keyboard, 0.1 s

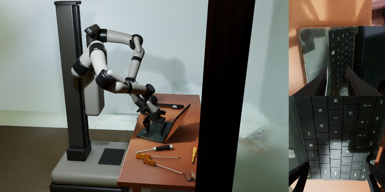R 60 785 1542, -2 100 0, 90 2 -45, 84. L 55 750 1718, 73 66 -19, 60 -75 -30, 27. Camera 823, 0 34 94, 100 0 0

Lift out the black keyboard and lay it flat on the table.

R> a1 f2 s1 l1 z6 L> x1
